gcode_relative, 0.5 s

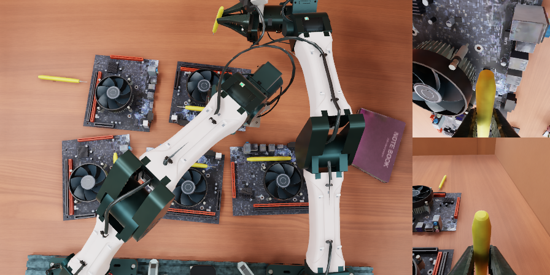R 589 -26 150, 11 97 -21, 99 -11 2, 10. L 386 -10 82, 27 28 -92, -96 7 -26, 10. Camera 148 1 863, 21 0 -98, 4 -100 1

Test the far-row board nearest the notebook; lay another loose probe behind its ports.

T1 G91 G1 X0.2 Y0.1 Z-0.5 A0.0 B0.0 C0.0 S0.0
T2 G91 G1 X-0.6 Y0.6 Z-5.5 A0.3 B0.3 C-0.2 S0.0
